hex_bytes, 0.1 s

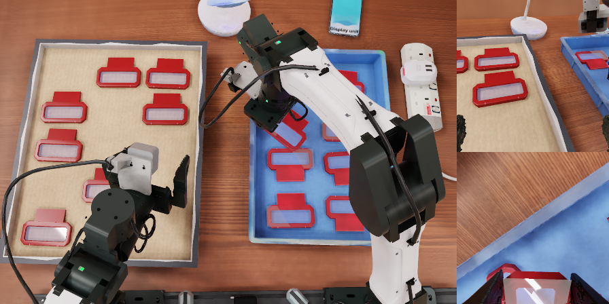R 71 810 328, -5 100 1, 61 3 79, 45. L -128 735 223, 29 37 88, 96 -7 -28, 91. Camera 888, -1 95 30, 100 1 0

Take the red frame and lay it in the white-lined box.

8087ED8158127F58C9A7C8098688537EE7AA86100D
